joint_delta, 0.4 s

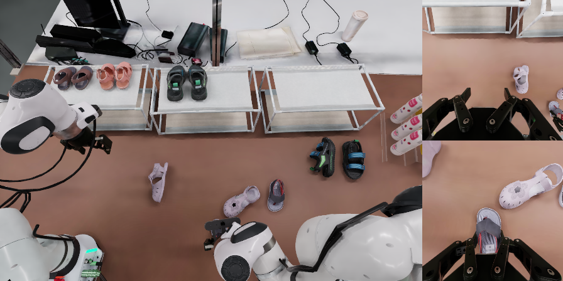R joints 84 17 -1 -138 -42 156 111, 75 -27 35, 30 8 -95, 20 -98 -1, 56. L joints -49 -40 32 -155 22 117 -35, 335 438 253, 0 0 -100, 4 -100 0, 83. Camera 6 6 1012, 46 2 -89, 3 -100 0

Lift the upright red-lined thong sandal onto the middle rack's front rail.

R459336513490653368297460 L500500500500500500500501
